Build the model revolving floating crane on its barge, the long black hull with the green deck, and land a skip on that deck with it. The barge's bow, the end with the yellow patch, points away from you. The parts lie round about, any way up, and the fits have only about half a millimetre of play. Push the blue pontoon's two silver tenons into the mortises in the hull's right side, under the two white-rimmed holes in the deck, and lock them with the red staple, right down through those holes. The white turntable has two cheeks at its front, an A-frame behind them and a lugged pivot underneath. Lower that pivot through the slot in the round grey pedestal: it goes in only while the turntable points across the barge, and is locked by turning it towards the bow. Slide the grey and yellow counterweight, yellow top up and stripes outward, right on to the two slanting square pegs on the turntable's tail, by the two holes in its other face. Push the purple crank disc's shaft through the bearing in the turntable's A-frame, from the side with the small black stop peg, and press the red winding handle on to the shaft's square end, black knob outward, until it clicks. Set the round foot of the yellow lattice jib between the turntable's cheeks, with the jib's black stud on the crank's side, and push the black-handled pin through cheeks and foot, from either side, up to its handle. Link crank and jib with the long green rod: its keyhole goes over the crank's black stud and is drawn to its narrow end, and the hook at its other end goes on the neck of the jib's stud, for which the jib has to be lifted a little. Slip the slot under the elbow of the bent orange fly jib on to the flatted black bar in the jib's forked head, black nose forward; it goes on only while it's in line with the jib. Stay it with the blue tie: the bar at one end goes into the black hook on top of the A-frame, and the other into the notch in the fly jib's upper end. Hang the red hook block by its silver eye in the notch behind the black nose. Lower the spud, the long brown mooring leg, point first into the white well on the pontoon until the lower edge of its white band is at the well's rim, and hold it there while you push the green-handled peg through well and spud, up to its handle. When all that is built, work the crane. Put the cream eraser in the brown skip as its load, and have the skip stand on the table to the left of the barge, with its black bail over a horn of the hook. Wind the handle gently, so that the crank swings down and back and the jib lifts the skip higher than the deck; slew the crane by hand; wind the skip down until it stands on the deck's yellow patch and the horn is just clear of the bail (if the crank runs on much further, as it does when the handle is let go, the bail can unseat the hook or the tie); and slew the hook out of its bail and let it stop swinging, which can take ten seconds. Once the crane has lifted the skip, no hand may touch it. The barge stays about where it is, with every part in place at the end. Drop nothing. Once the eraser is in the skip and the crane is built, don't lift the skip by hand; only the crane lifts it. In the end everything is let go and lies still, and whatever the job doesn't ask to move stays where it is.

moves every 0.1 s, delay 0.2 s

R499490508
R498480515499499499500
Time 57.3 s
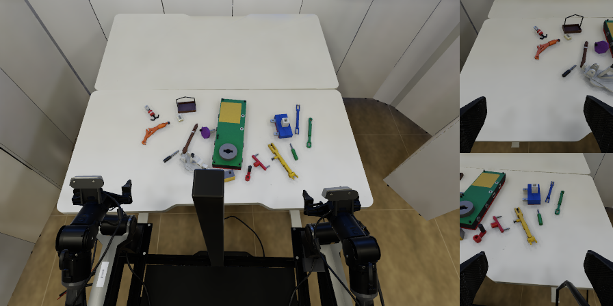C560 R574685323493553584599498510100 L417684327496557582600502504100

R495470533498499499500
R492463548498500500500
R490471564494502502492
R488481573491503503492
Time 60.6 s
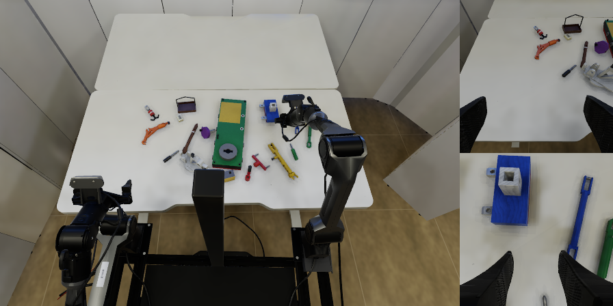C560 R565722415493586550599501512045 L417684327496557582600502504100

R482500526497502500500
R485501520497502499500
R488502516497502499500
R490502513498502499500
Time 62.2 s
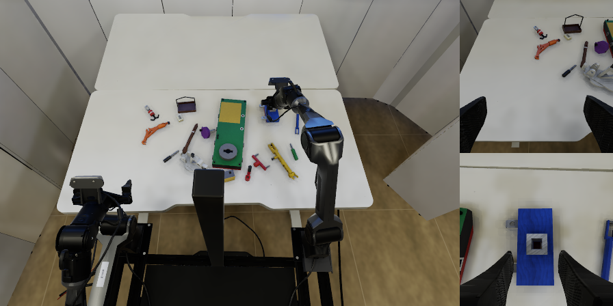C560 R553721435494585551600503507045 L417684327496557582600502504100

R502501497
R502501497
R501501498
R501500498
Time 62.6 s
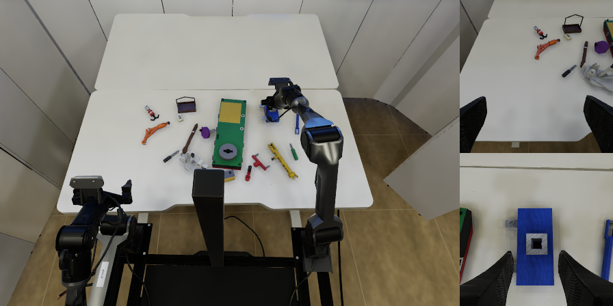C560 R553721435494586551600502507045 L417684327496557582600502504100

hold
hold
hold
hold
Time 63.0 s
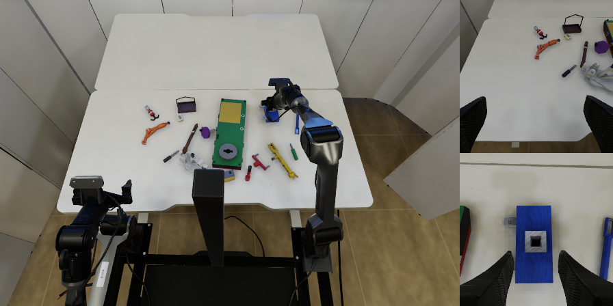C560 R553721435495586550600502507045 L417684327496557582600502504100

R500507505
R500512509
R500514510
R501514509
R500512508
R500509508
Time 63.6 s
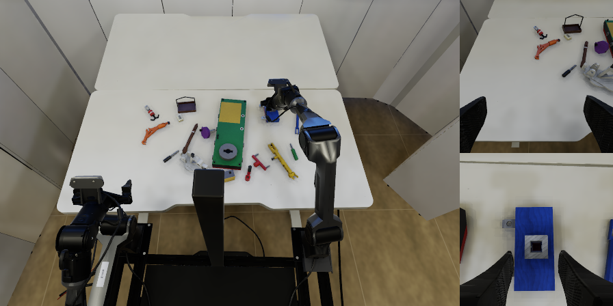C560 R553725436495587550600502507045 L417684327496557582600502504100

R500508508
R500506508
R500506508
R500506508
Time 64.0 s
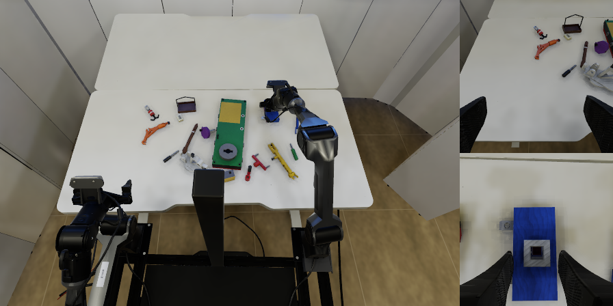C560 R553728438495587549600502507045 L417684327496557582600502504100

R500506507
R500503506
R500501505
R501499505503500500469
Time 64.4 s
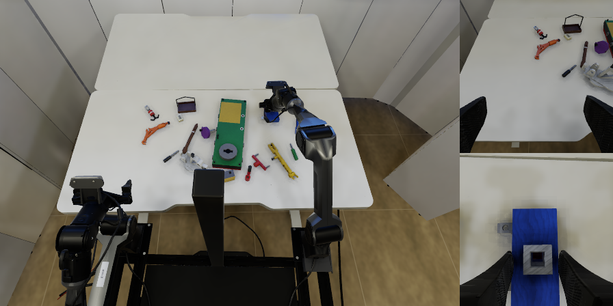C560 R553731439495587549600502507045 L417684327496557582600502504100

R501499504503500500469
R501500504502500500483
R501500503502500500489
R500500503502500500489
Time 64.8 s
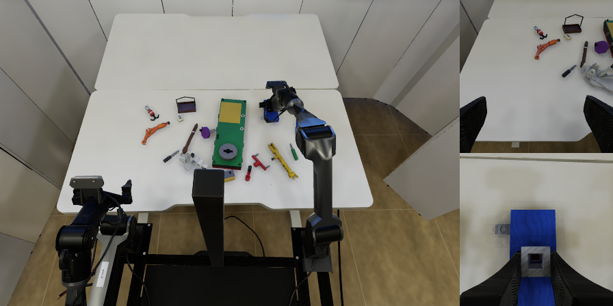C560 R553731440496587549600501507026 L417684327496557582600502504100

R500500502501500500489
hold
hold
hold
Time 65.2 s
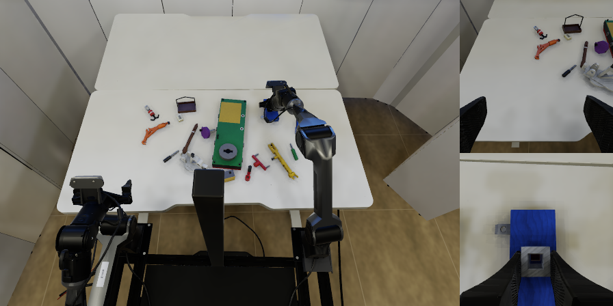C560 R553730440496586551600501507026 L417684327496557582600502504100

hold
R499490499 L501496511498502501500
R499478498 L502491521496503502500
R490479486498502500490 L506491539492506502500
R482480475498505500490 L510491553489508502500
R474483461499508500490 L519499565488511502500
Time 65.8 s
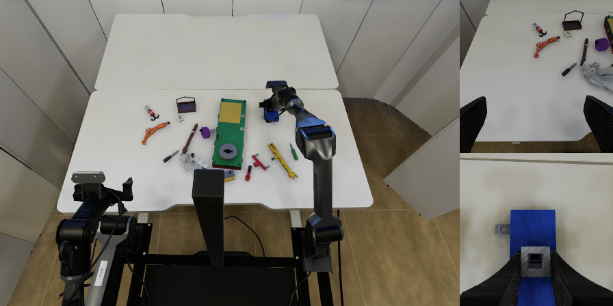C560 R553730439496587549600501506026 L417684331496561579600503502100

R469490451498510500490 L525505572488512502500
R471494454500510501490 L533511574492512500500
R473495462501509501490 L538514573495512499500
R476500480502506501490 L543515570499512498500
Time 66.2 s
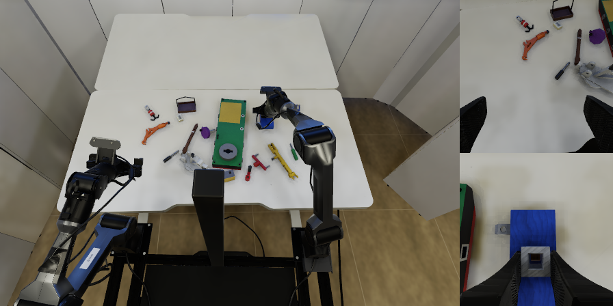C560 R545728426501589546600500498026 L424685351503573568599505489100

R478504494503503501490 L546514568502512497500
R487501501503501501490 L550513567506512496500
R494500502 L553512566509513496500
R499498502 L556511564512514496500
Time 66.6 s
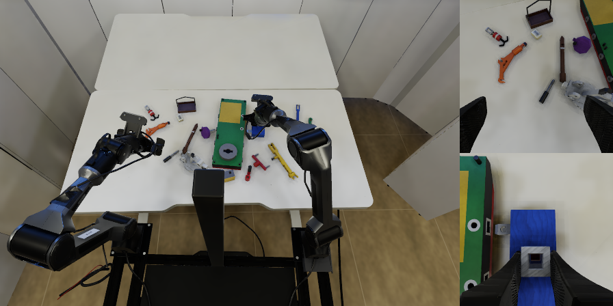C560 R537730419504589546600500491026 L438692373513577563597504475100

R500498501 L557509562515515496500
R500498501 L560510559518516496500
R499498501 L562511557520516496500
R500498501 L564517551521517496500
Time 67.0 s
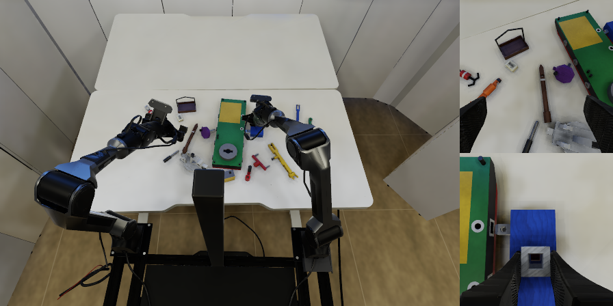C560 R536730419504588547600501491026 L455698393526569567592504460100

L565522546522519497500
L561531534520520498500
L557538524517519498500
L545535512512515498500
